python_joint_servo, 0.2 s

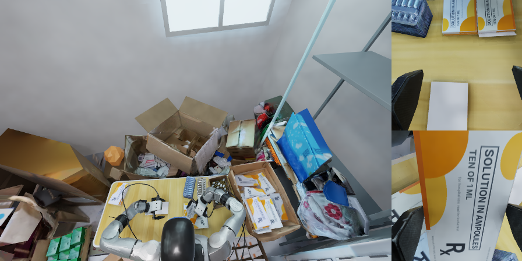R joints -65 -52 78 13 19 -42 57, 204 -33 115, -35 64 -68, 56 73 40, 76. L joints -89 93 -115 -9 -49 -18 -45, 232 141 133, 8 -70 -71, -99 0 -11, 81. Camera -49 -63 1125, 67 -3 -74, -7 -100 -3
right.servo_j([-1.126, -0.904, 1.363, 0.227, 0.327, -0.740, 0.993])
right.gripper.move(0.076)
left.servo_j([-1.554, 1.621, -2.010, -0.161, -0.859, -0.313, -0.782])
left.gripper.move(0.081)

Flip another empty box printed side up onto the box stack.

right.servo_j([-1.161, -0.920, 1.364, 0.158, 0.186, -0.681, 1.007])
right.gripper.move(0.065)
left.servo_j([-1.616, 1.577, -2.005, -0.163, -0.806, -0.145, -0.795])
left.gripper.move(0.082)
